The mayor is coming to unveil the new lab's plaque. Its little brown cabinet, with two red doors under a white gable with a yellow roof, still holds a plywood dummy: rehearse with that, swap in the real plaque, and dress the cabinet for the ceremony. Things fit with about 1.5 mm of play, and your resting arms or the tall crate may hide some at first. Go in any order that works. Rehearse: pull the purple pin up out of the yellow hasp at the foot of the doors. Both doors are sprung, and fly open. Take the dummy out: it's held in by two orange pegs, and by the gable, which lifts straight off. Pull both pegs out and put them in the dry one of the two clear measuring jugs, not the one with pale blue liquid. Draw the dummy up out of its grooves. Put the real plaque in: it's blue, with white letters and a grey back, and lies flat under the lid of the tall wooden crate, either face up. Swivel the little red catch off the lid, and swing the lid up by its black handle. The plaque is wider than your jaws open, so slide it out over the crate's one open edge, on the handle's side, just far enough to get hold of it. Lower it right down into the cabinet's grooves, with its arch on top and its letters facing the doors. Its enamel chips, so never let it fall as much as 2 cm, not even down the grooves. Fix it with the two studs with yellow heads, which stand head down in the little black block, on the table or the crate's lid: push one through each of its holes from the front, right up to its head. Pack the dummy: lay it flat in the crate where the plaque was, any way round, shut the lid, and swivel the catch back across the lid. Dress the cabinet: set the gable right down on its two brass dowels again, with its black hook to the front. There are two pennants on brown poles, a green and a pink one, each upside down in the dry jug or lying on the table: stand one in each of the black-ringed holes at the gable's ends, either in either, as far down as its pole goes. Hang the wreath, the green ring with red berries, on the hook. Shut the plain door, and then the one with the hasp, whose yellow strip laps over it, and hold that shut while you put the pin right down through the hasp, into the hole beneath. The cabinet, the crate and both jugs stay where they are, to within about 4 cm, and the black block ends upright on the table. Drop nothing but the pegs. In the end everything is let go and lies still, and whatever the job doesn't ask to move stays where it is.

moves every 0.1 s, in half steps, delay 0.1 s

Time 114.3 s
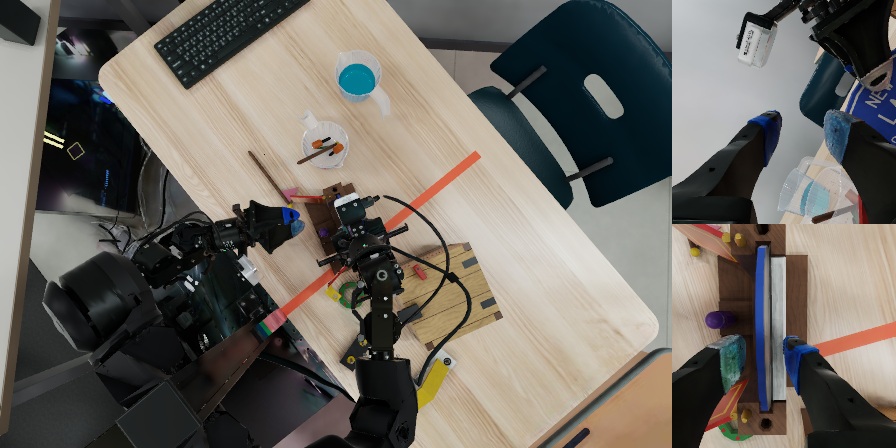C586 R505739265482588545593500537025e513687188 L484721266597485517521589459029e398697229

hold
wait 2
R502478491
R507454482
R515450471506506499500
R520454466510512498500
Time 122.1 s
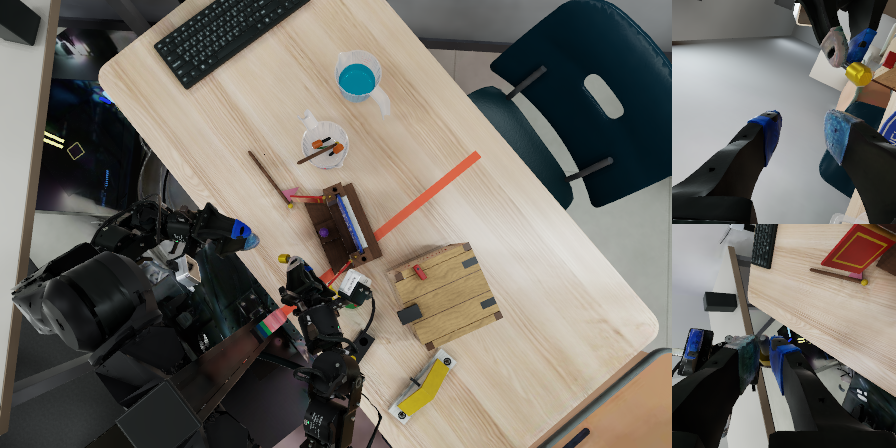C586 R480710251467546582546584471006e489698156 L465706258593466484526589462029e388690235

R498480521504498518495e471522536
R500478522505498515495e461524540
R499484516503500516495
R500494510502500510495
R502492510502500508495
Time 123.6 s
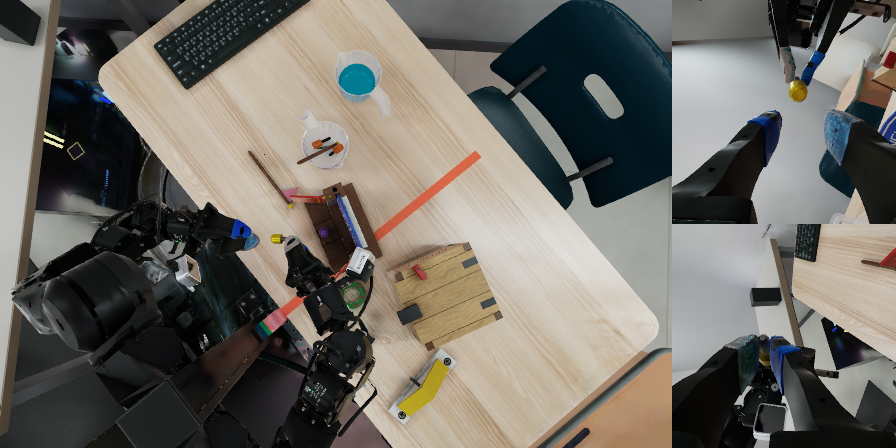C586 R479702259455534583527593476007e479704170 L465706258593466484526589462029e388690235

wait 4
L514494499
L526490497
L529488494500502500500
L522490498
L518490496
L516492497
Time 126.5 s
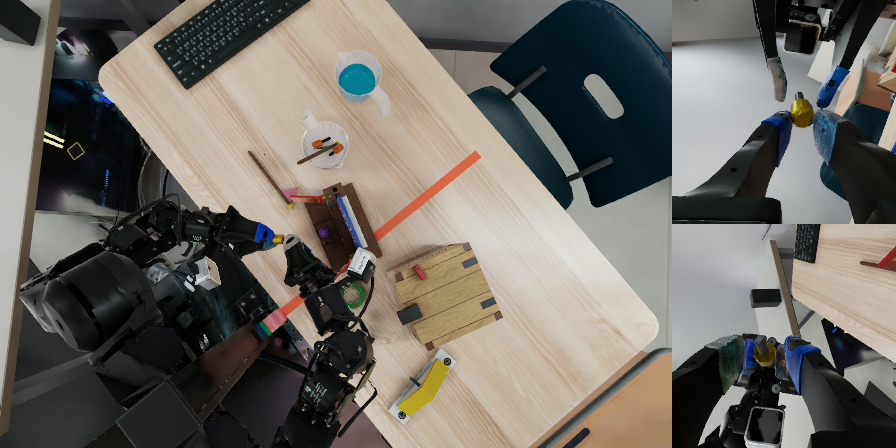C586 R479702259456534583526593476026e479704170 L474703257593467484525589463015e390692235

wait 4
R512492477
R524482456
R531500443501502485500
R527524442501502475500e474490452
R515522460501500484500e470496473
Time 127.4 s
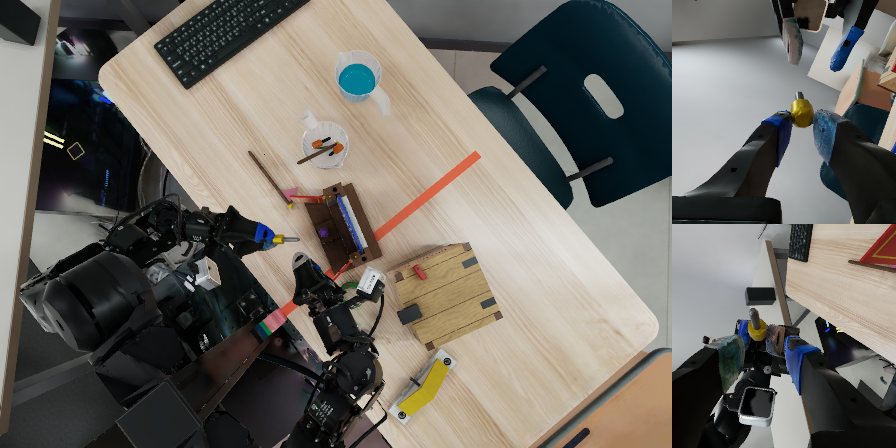C586 R483703250458536583532592476026e479703164 L474703257593467484525589463015e390692235

R513524465502502481500 L505514503502496502490
R516536456502504471500 L510530508503492505490
R514540456499504476500 L512528508502492508490
R514534458501502475500 L516540511504486509490e522516479
R519540453502502469500 L522558516507482513490e533524473
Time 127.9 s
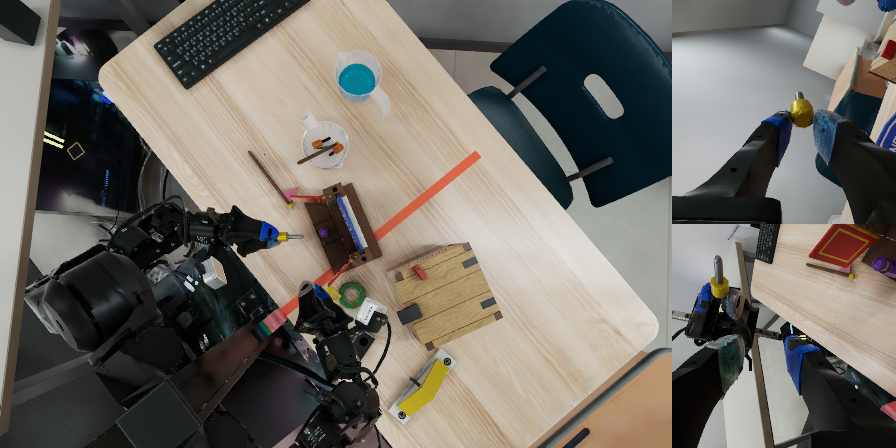C586 R486712239467543584549584477026e472699153 L476709258595472488522591466015e392693234

R514538458499502476500e467480470 L519550523504482511490
R515536460500504478500e466478474 L517550525506480511490
R518540456503504473500 L521560524507478515490
R514540456500502478500 L520554518505482513490
R514540456499504476500 L520552518504482511490
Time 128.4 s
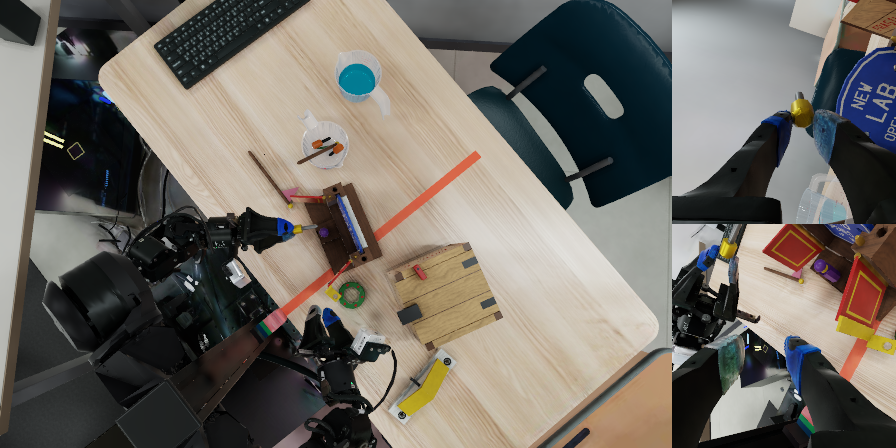C586 R490721229479548585568570477026e464693144 L481724262599485503515595474015e400698230

R517542454502504471500 L522562518507480513490
R512540457500502478500 L521554514505484513490
R516540458500504478500e495474474 L521550514504484511490
R519542453503504473500e499472474 L522554518507482513490
R509540455500500478500 L519548515504486511490
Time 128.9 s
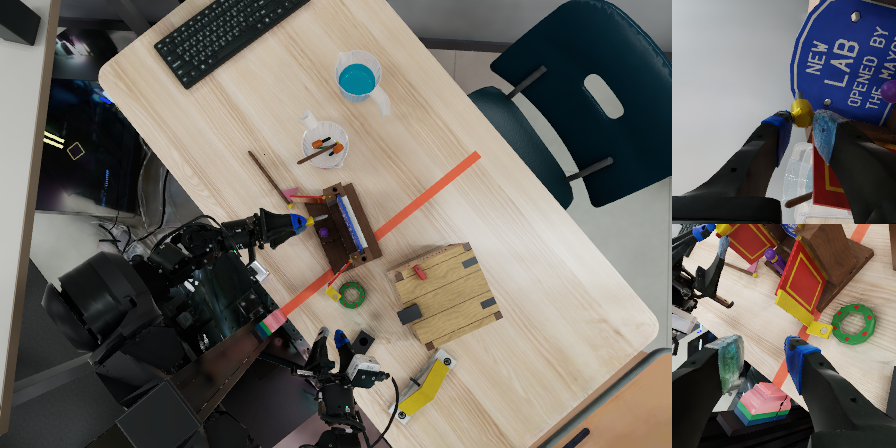C586 R495732218495551586582551475026e459687139 L485738266598497518507598481015e407702229

R508540458500502478500 L523526514501492504490
R517542454503504473500e500486488 L527514515500494502490
R512538457500504480500e516484478 L525508513
R509542455498502478500 L514502507e500502520
R513544453501502473500 L505500505e490500520
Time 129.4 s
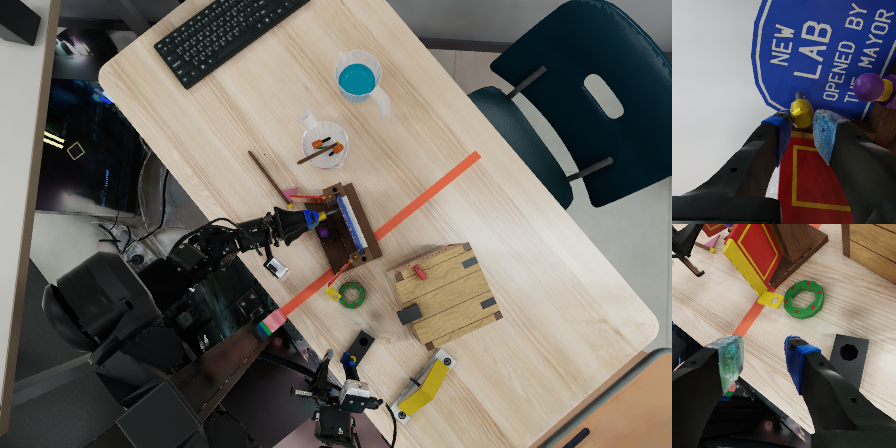C586 R498742206508550586592531474026e459683136 L491744269597501525504598482015e414704230

R512542457500504480500e526494487
R509536464500502482500e534496485
R510530467500500480500
R508528470501502484500
R508522478502502487500
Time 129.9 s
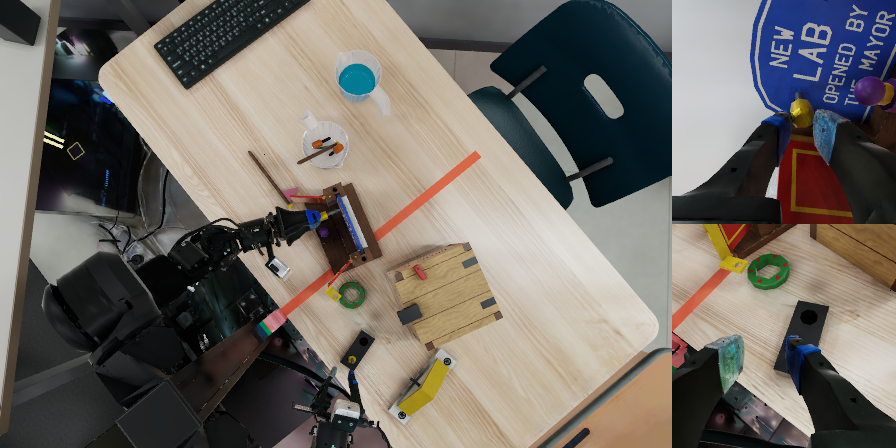C586 R500751196519547586595512472026e463683134 L491744269597501525504598482015e413704232

R509518484500500490500e518506500
R508512488500500492500e518504500
R506510491500500492500 Le492498510
R507510493501500494500 Le492498510
R505510493501500494500 L501502496
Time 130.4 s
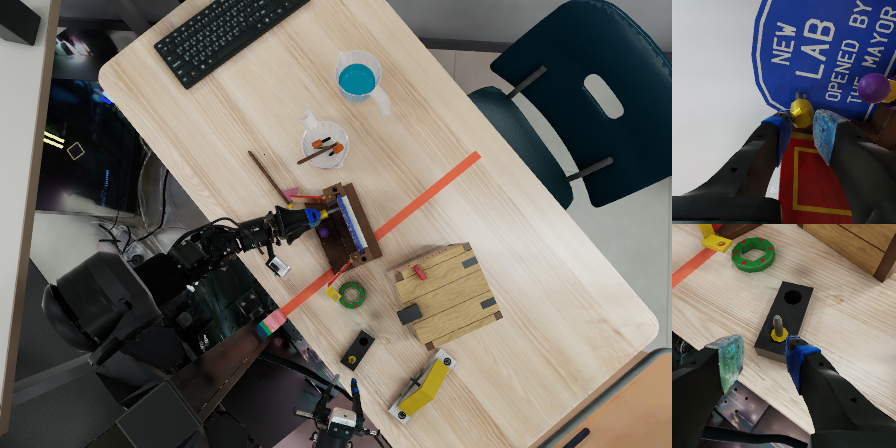C586 R502755192523545586596504472026e466684135 L491744270597501525504598482015e412704233

R507508493502500491500
R504508491503500493500
R503504495
hold
R501498506
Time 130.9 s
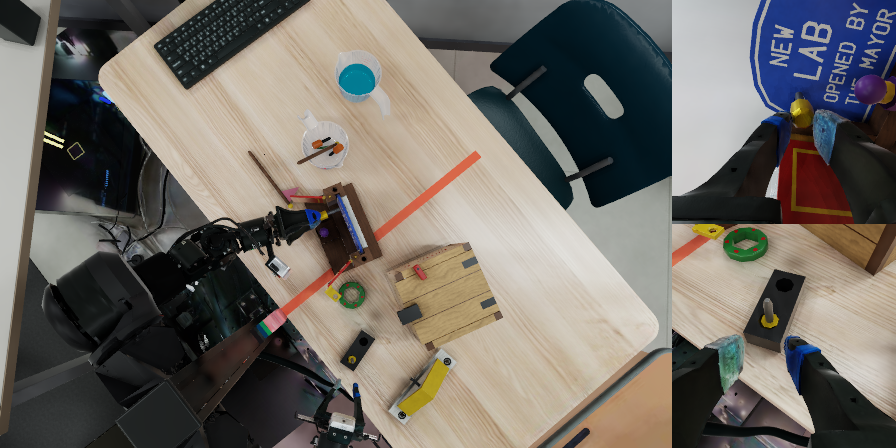C586 R502757189525544586596501472026e467686136 L491744269597501525504598482015e412704233

R501498506
R501498504
hold
hold
hold
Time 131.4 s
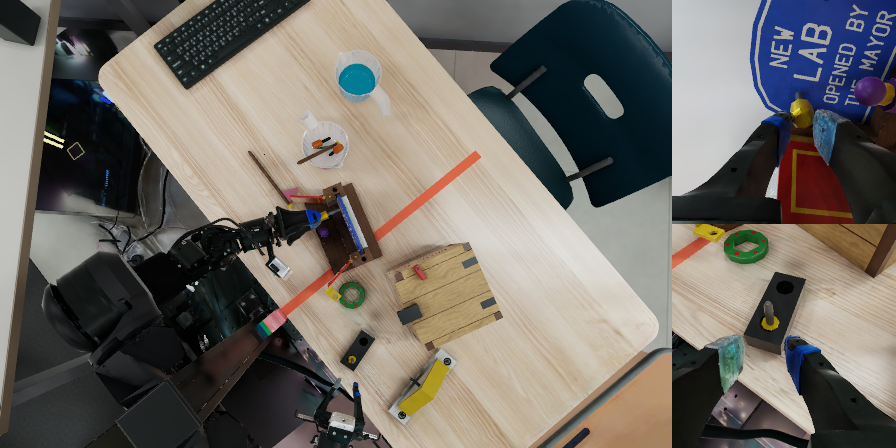C586 R503757190525543586596500472026e467686136 L491744269597501525504598482015e412704234

L497502505500498502490
L494504511
L500502510
L510502508
L511500506
L511500506
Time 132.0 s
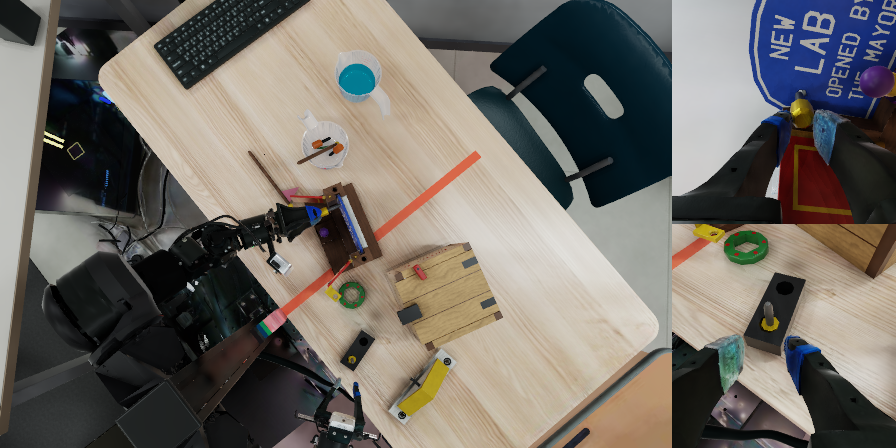C586 R503757190525543587596500472026e467686136 L492745271597501526503598483015e413704235

L513500506
L513500506
L509500502
L504500501
hold
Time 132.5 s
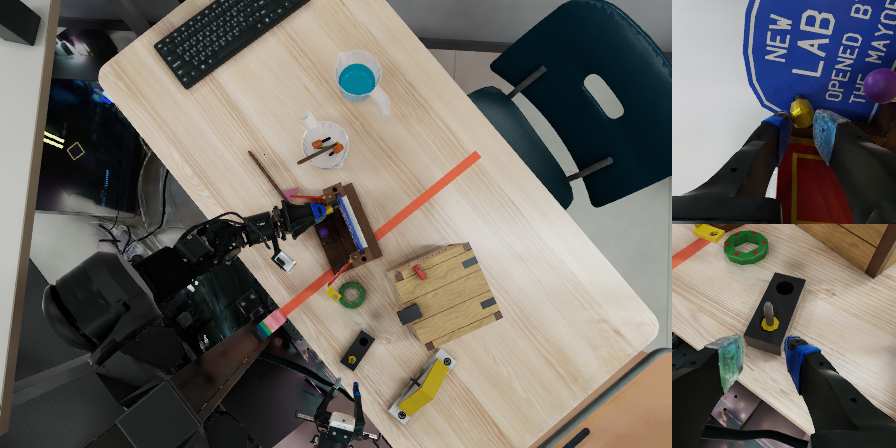C586 R503757190525543587596500472026e467687137 L494745272597502525503599483015e415705236

hold
R506508521 L507500503
R514518540 L511500504
R516520548 L515500505
R512520538 L516500507
R504512522498502500475 L516500507
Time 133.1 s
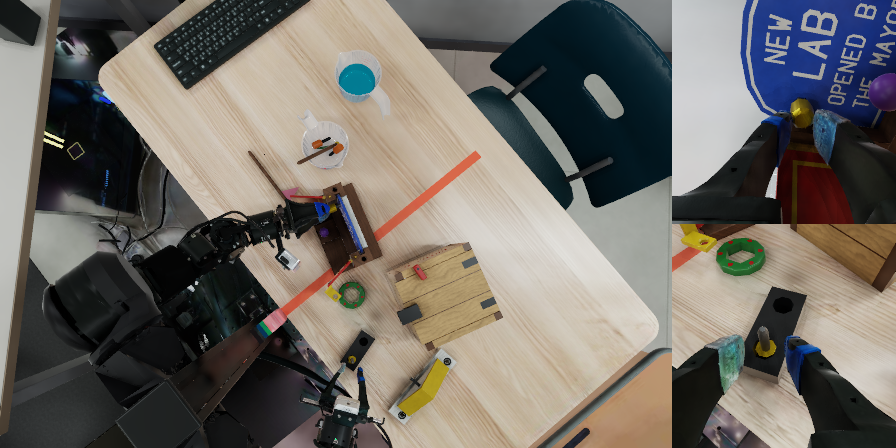C586 R505760198526542587596500472026e468690140 L496745273597502525503599483015e416705236

R501506506498502500475 L516498509
R500502498498500500488 L512498508
R499502496498500500495 L507498505
R500502498498500500495 L505498503500498500524
R499502496498500500495 L505498503500498500524
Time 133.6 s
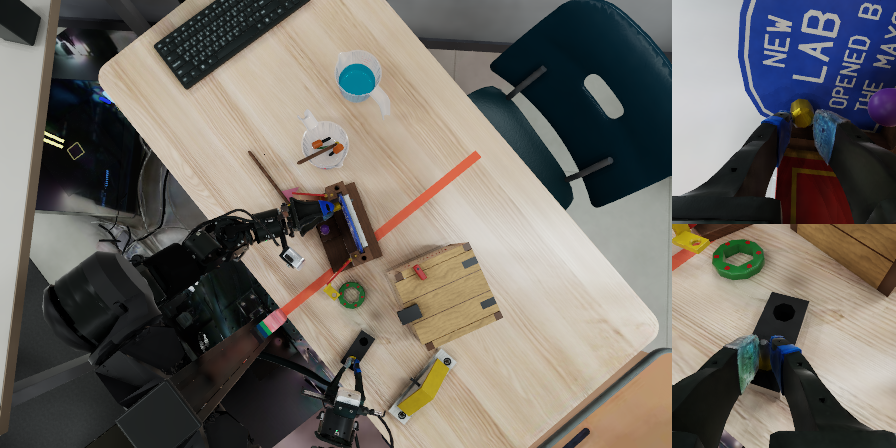C586 R506761200526543587596500471007e468692142 L498745274597501525503599484017e418705237

R499502496 L503496504500498500518e495500507
Le493498507
L499500494
L497502496
hold
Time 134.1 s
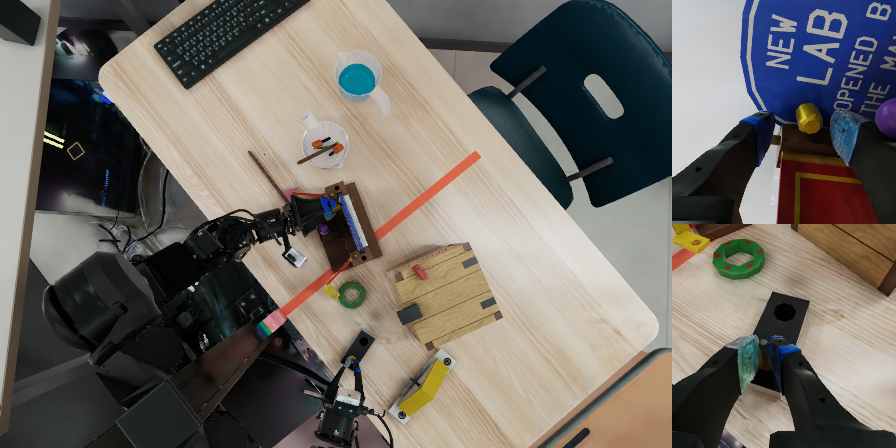C586 R505761200526543586596500471007e468691141 L498745274596501526504599483037e417705238

R500482500
R500460500
R500440508503500504495 L478502490
R500432520504500509495 L458504482
R492438542502500522495 L440500473500502502492
R485446558502502530495 L433492469502504500492
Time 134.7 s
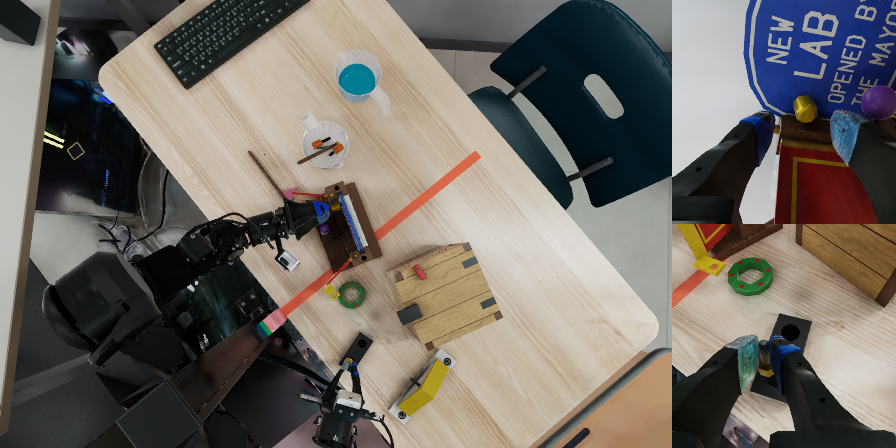C586 R504752201523548585595507470007e465685136 L494745272597501526503599483036e414704236

R492462542505500517495 L456494482
R492470532505500513495e515494491 L459488480506508499500
R492476532500502520495e520494490 L454470472511514496500
R484466544503498524495 L439468471511512496500
R492476530503500514495 L458482484507504496500
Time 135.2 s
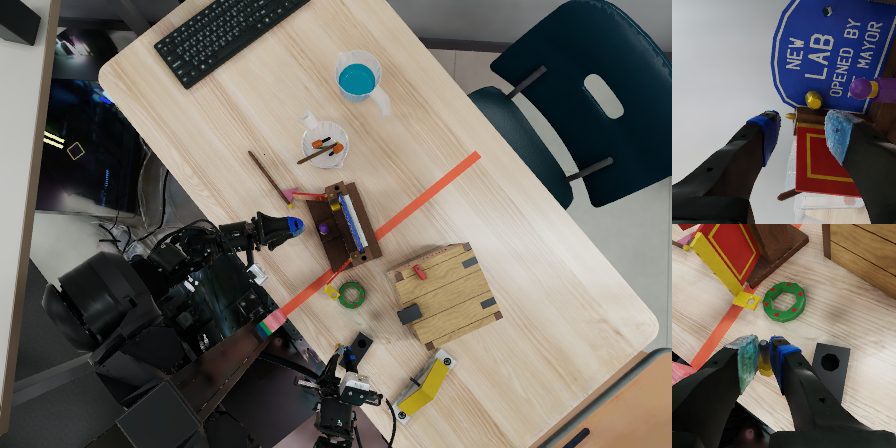C586 R499744210512554584590530468007e465683134 L480739263599497513504599490030e405700229

R496474531502500512495 L466472493502502498500e484486473
R489474537500502520495e516504501 L463452487499506494500e457474488
R491464547504502522495e521508504 L456446474499514494500
R494476530502500512495 L471468477498512498500
R494474532503500514495 L478462480502512498500
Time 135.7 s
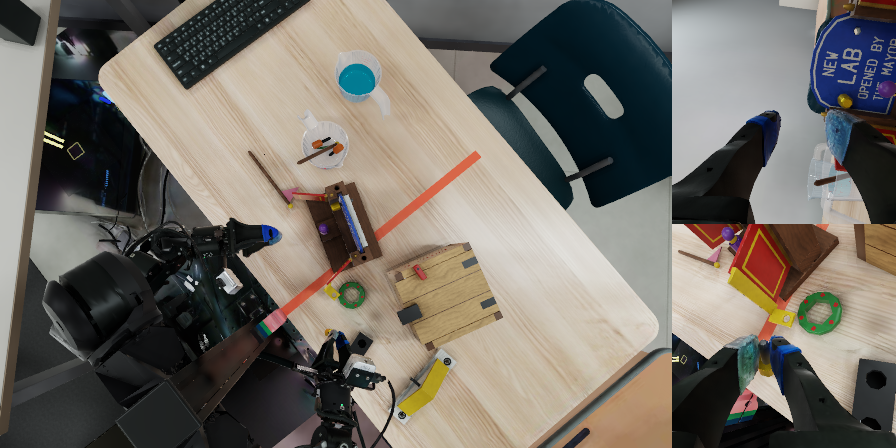C586 R497739218505555583584543467007e468685135 L472729260599492508508599490030e399695223

R487470539501502524495 L476444480505516495500
R491464547504502522495 L473442479505516497500
R486460554503502526495 L481438487507514493500
R481456559501502535495 L488432492507516486500e487488498
R480450565503502536495 L496458499506510491500e501498494
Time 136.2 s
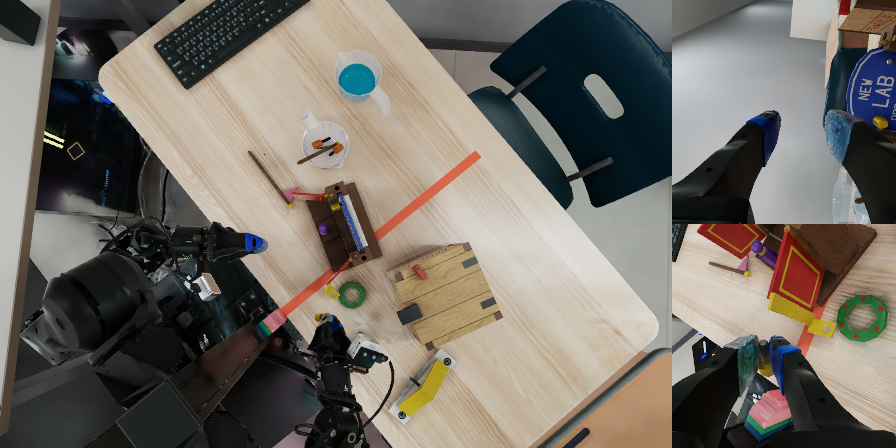C586 R492732228491557582569563464007e470690140 L468714255598485492515599493030e392690222

R480452565501504536495 L497488505
R480452565501504536495
R480450565503502536495
R480452563501502536495
R483458556500502533495
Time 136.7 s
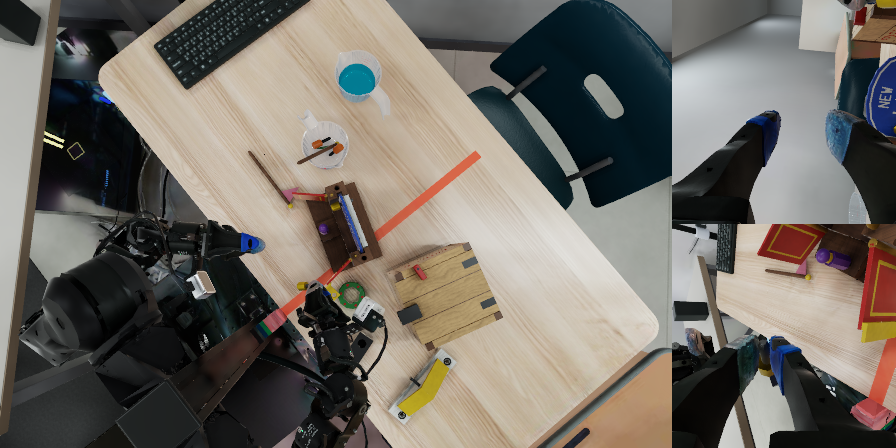C586 R487722241475553581545580461007e474698151 L467712255598484491516599495030e392690222

R489472539502502520495
R492478532502502518495
R490478531500502520495e492514542
R494478530501502516495e490512541
R499482525500504512495
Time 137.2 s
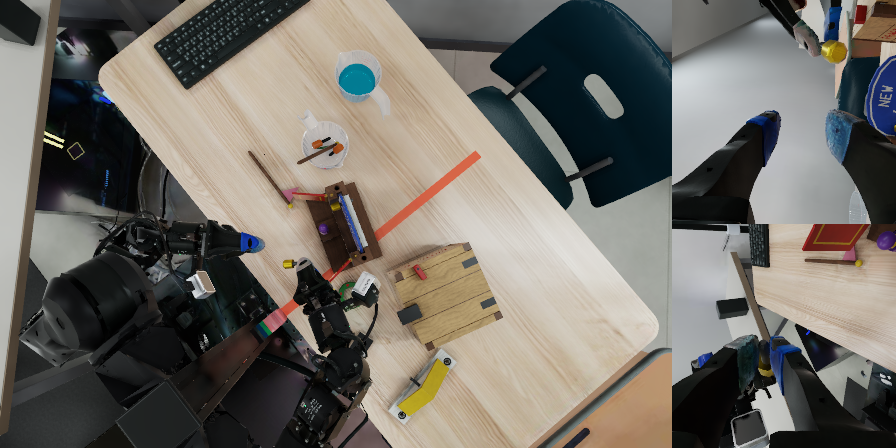C586 R482715250464547581527588461007e475703162 L467712255598484491516599495030e392690222

R504488520500504508495
R499488516502502508495
R499490515502502508495
R499488516502502508495
R499488516501502506495
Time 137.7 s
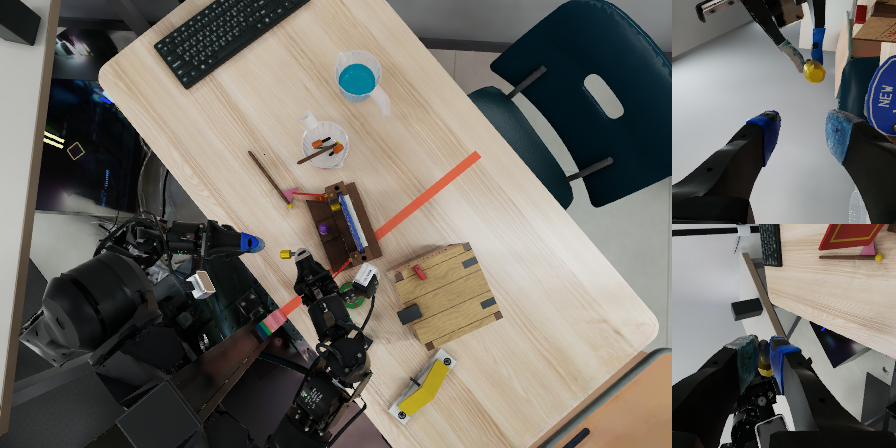C586 R482713254462544581519590460007e474704167 L467712255598484491516599495030e392690222

R497488515501500506495
R498492511
R502496508
R501496504
R501496504
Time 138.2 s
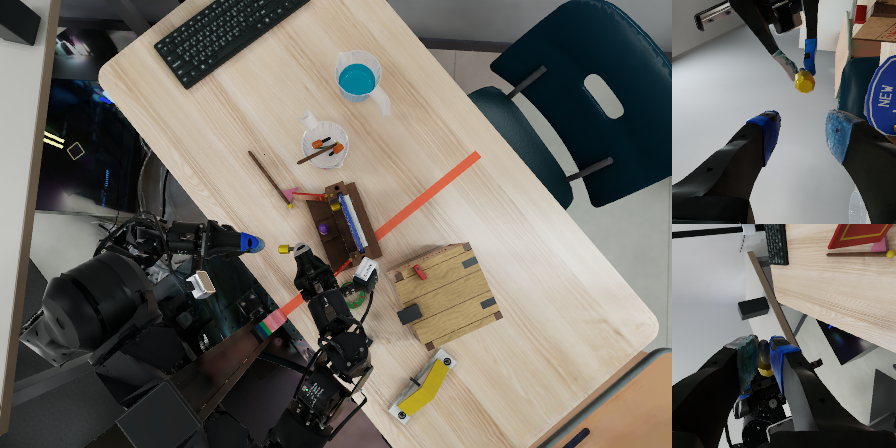C586 R481712256461543581515590460007e474704169 L467712255598484491516599495030e392690222

R501496504
R503496504
R503496504
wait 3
L516498499
L528498498
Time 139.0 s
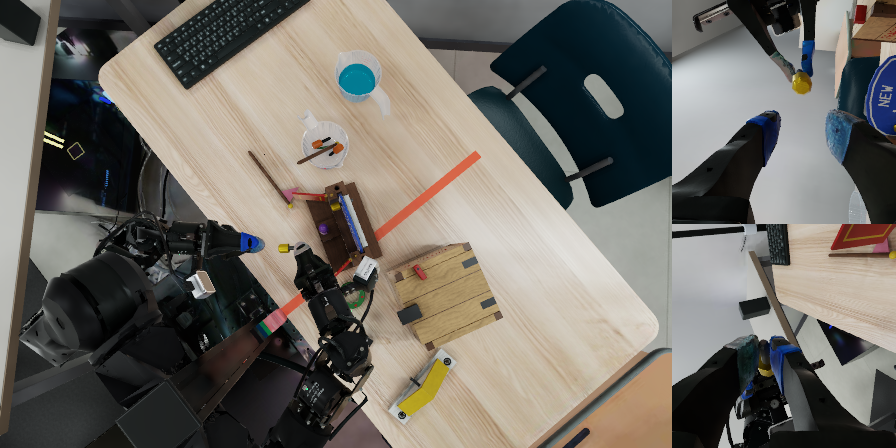C586 R482711256461543581516590460007e475704170 L467713255598484491515599494030e392690222

L535494499502498498500
L528492497
L522492496
L520492496
L520492496
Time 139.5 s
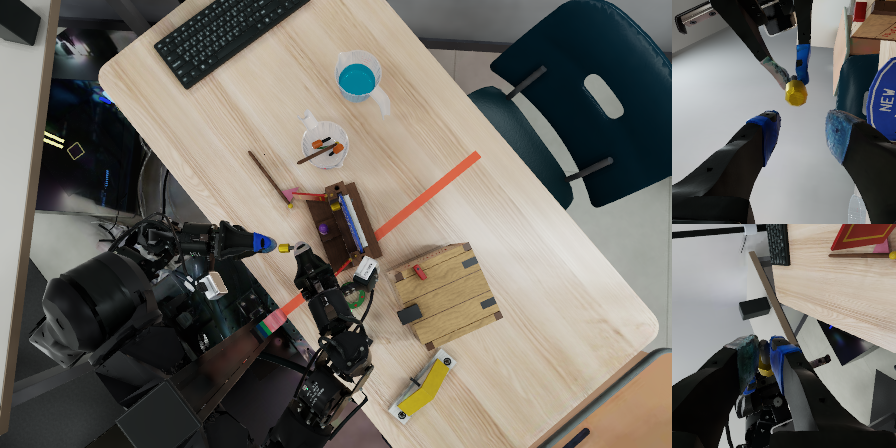C586 R482711256461543581516590460007e475704170 L473713255599485493515599495030e395692221

L520492496
L520492498
L518492498
L512494498500500498470
L507494496500500498470
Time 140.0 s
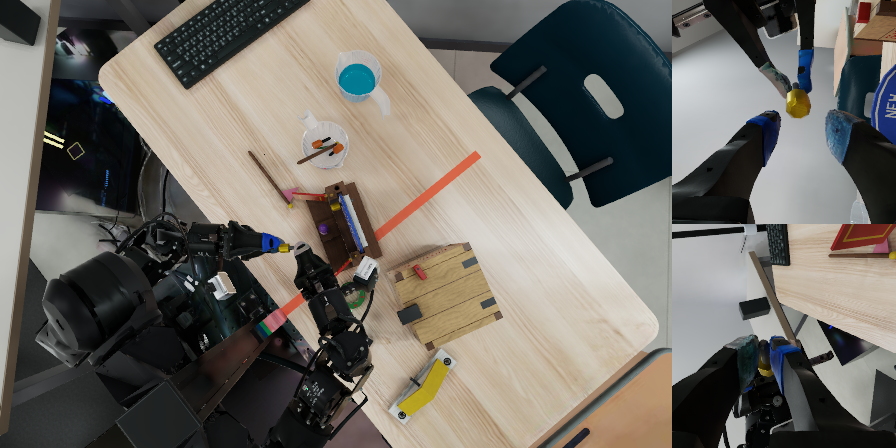C586 R482711256461543581516590460007e475704170 L476712255599484493515599495023e396694221

L505498495500502498484
L503498495500502498486
L505496497500502498486
L505498495500502500486
L504496497
L504498497
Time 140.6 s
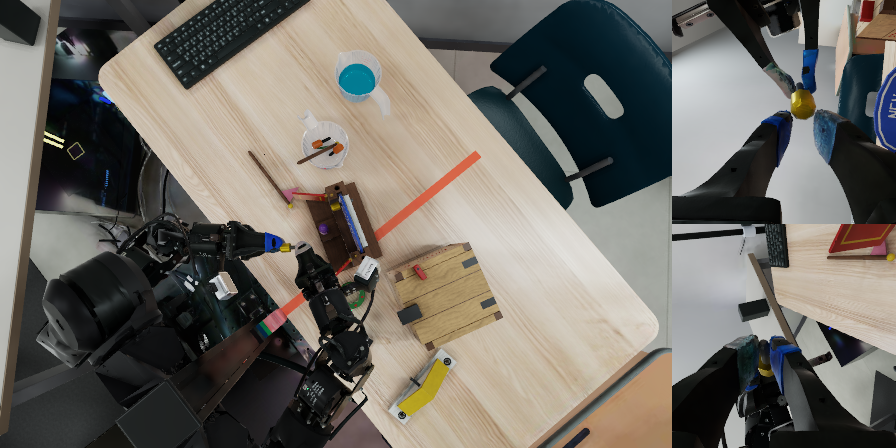C586 R482712256461543582515590460007e475704170 L476712255599484494516599495015e397694221

L501498496
L502498498
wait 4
R498500498498500502521
R498500498498500502521
R500502500500500498514
R504502501 L497502507
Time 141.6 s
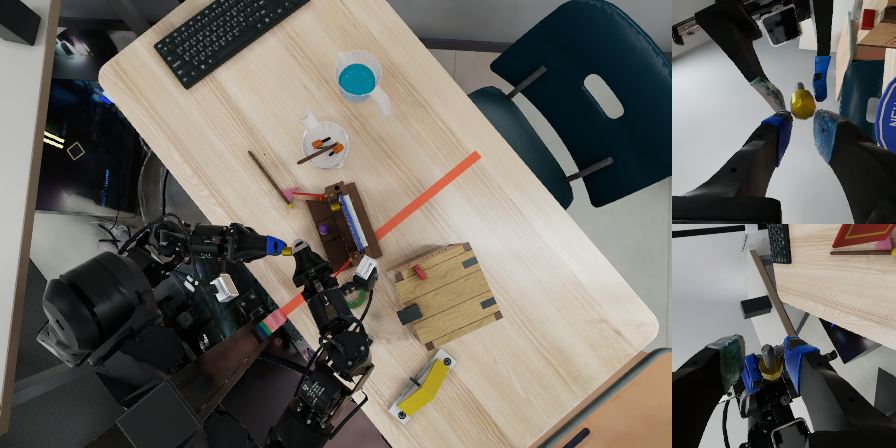C586 R481711256460542581514591460025e475704170 L477711254598483491516599494015e397694221

R504502499 L497502507
R504502499 L497502505
L497502505
L496502503
hold
R511490482
R521480461
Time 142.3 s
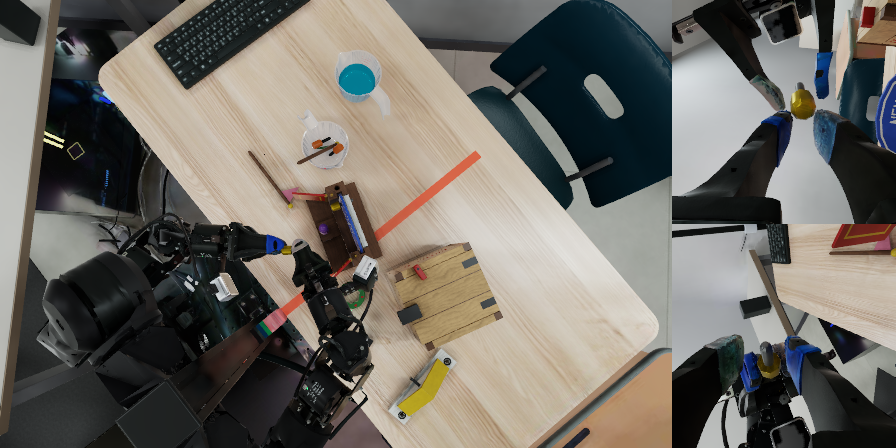C586 R481711256460542581515590460026e475704169 L477711254598484492516599495015e397694221

R532492445496502493536
R537508438493502485536
R524510456494500489522
R523516461493498487505e500494478 L520508496501494504490
R529524451490498482500e498490470 L541516490504488509490
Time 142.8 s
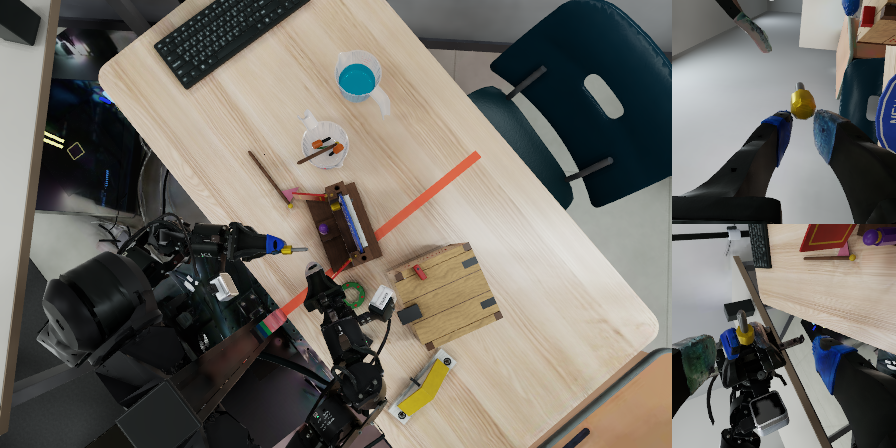C586 R489711244464549580522587456062e477702160 L477712255599485493515599495015e397694220

R536532446487500478500 L548510484502490508490e507502495
R532530447487500478500 L546522487504488507490e505506503
R534530444487500478500 L541548482507488513490
R534530446490498480500 L540554484503486514490
R535528448490500480500 L526558489504486511490e475510570
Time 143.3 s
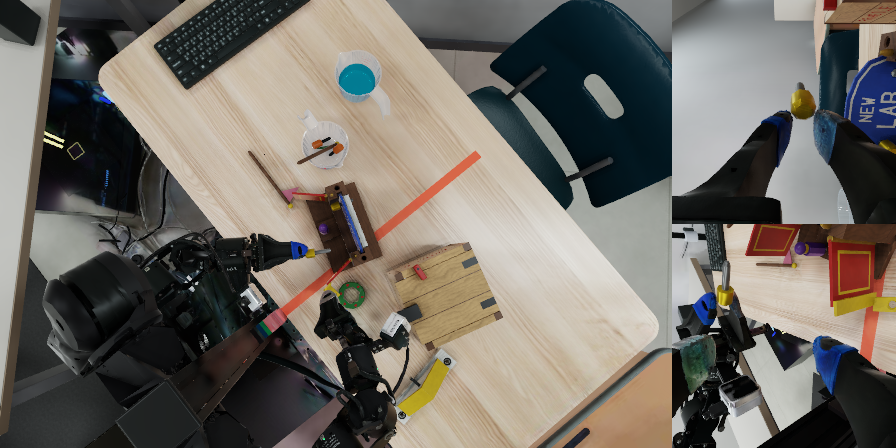C586 R497718231474562574538577449062e477698152 L487722253600498506502600501015e400695220

R533530449488500480500 L512564489508488509490e450508651
R533530449488500480500 L500580471511500512490
R524520467493500487500 L503554473508504509490
R525522462491502485500 L515546481511500506490
R533528449490500480500 L523548491515488501490
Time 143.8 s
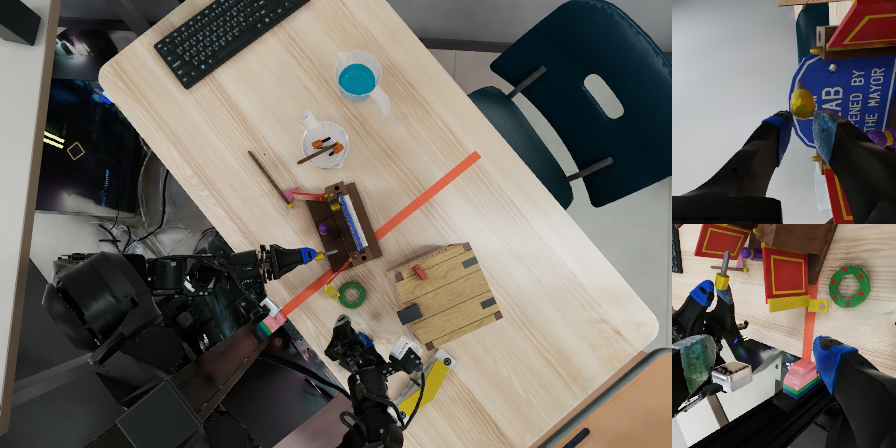C586 R504724220485571569550565444062e476694144 L489736252598505521494600506015e398697243

R534530444488500480500e494474469 L527552484517494503490
R536532444488502480500 L533534491513498502490
R537532442487500478500 L539514500506500501490
R534532444488500480500 L536506505504498499490
R534530446488500480500 L519504502e526504509
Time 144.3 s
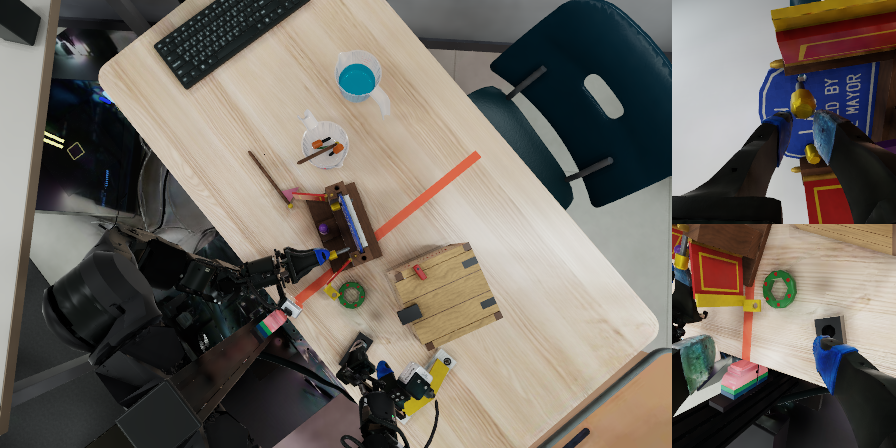C586 R514732206501579561563547438062e473688138 L496744252596503529492599514015e412702252

R535532442487500478500 L508500498e517500515
R536530444488500480500 L505498493
R534532444488500480500
R537532442487502478500
R531532443488502482500
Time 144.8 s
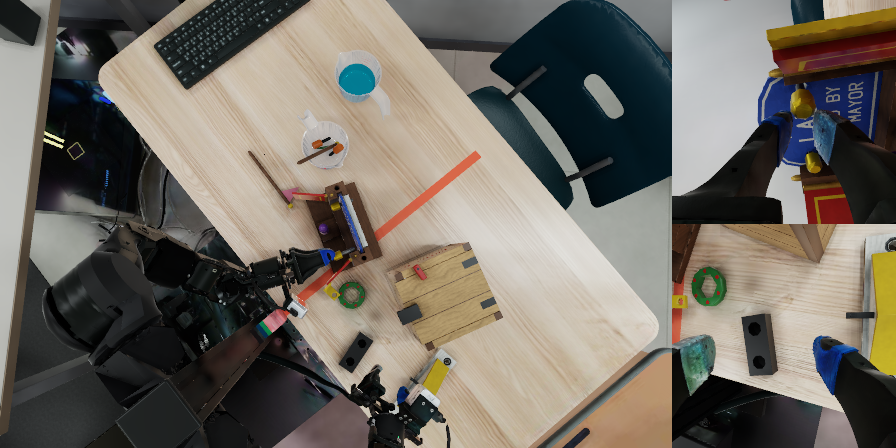C586 R522739194516583554571528435062e471685135 L497744252596503529492599514015e415702253

R530528447490500482500
R529528449490500482500
R524524455491502485500
R517520464494502489500
R512512477497502495500
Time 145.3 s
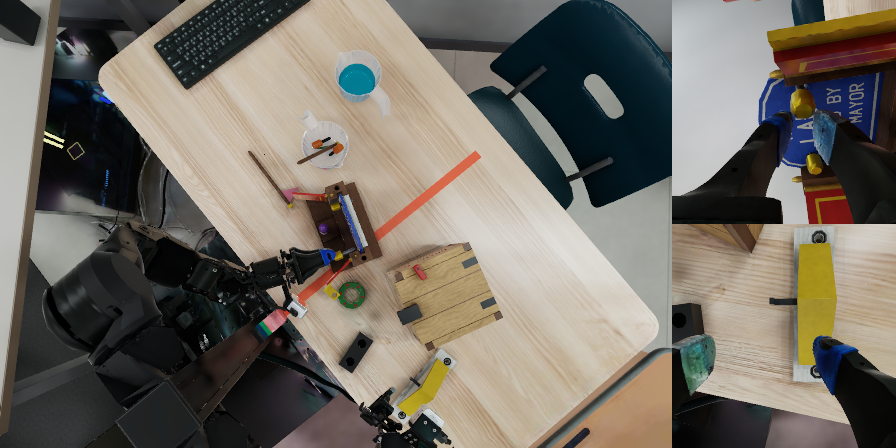C586 R530745182530583547574510434062e469683134 L497744252596503529493599515015e415702253

R508512480495502497500
R511510482496500493500
R511510482497500495500
R507510484497502496500
R507508486497500495500
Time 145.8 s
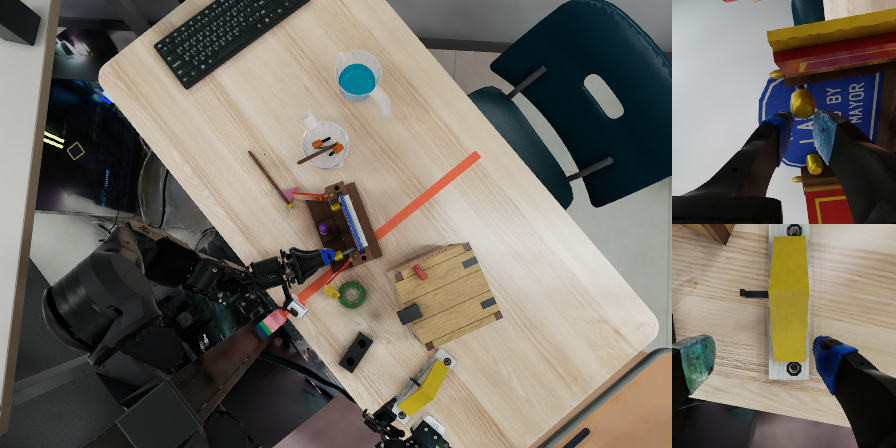C586 R532748178535583544574504433062e469683134 L497744252596503528493599515015e415702253

R507506486
R506508487497502496500
R506506489
R503504493
R501504496
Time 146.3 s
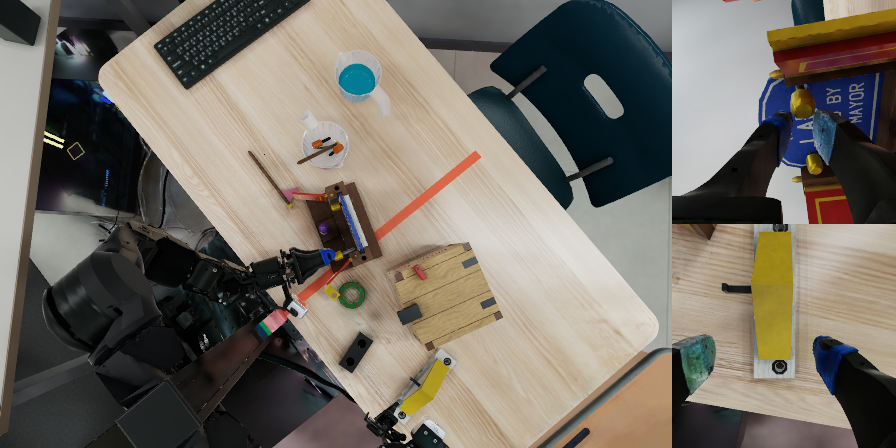C586 R534749175538582543574501433062e469683134 L497744252596503529493599515015e415702254

hold
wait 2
L500502508498504502490
L502504518498508502490
L503498514500506500490
L509496506
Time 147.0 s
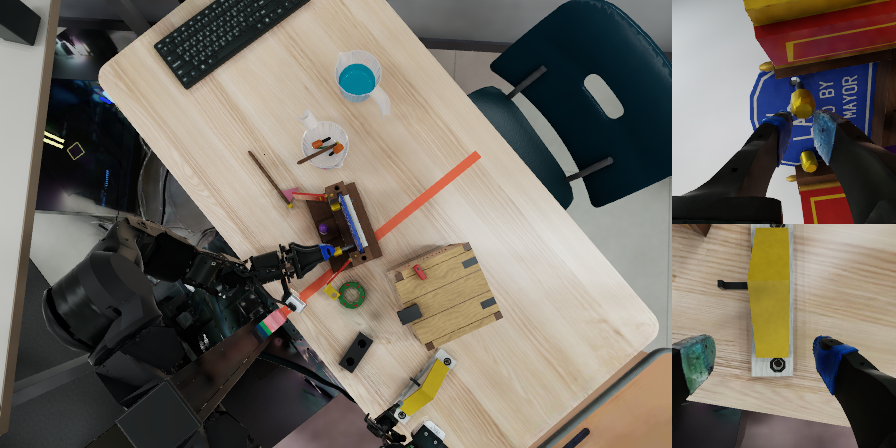C586 R534750175538582542574501433062e469683134 L497745254596505526490598515015e415702255

L513500502
L515498503
L515498503
L519496504
L524494506
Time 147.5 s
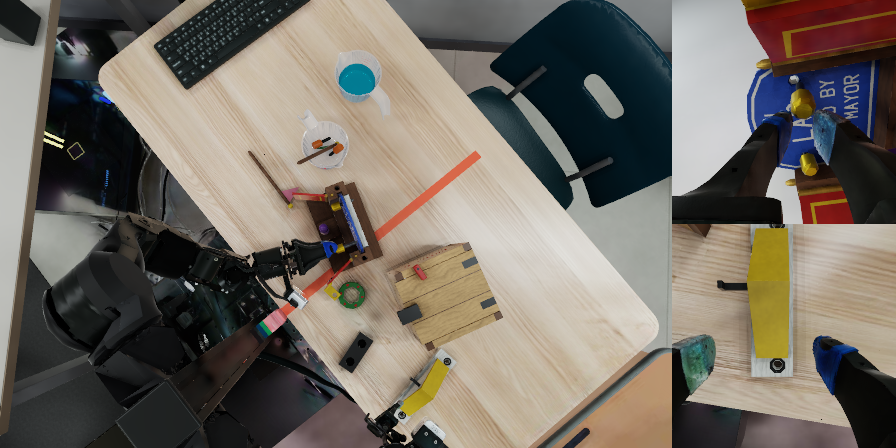C586 R534750175538582542574500433062e469683134 L499746255597506525491598515015e416702256

L517494505
L511494504
L509494502
L509494502
L509494502
L509494502
L507494503
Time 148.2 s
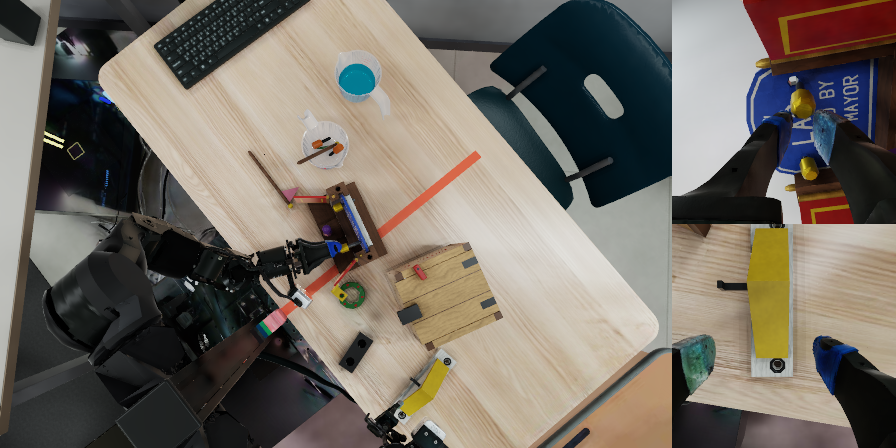C586 R534750175538582542574500433062e469683134 L500746256597506525491598515015e417702256

L507494503
L505494503
L503496504
L502496502
L502498502
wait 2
